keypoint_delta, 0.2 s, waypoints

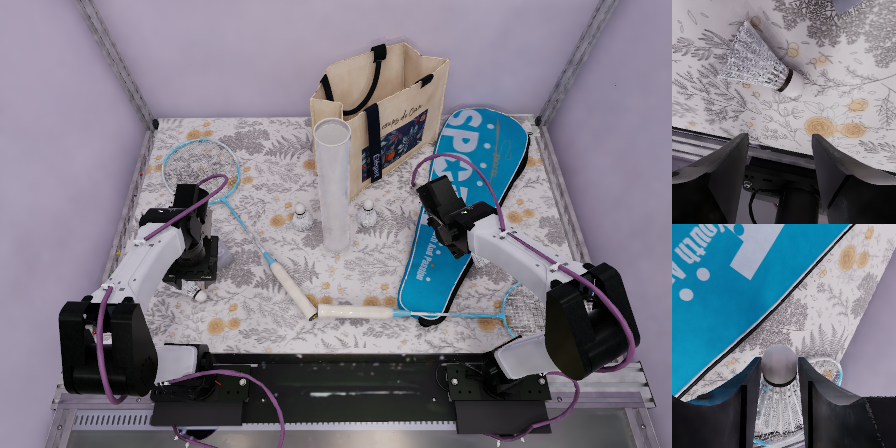R 280 845 464, 33 78 52, 76 -55 34, 30. L -325 866 374, -22 96 15, 98 21 5, 50. Camera 961, -1 86 51, 100 2 0

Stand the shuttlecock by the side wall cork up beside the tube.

R467501487515452555470484529 L498495504503503480496498509
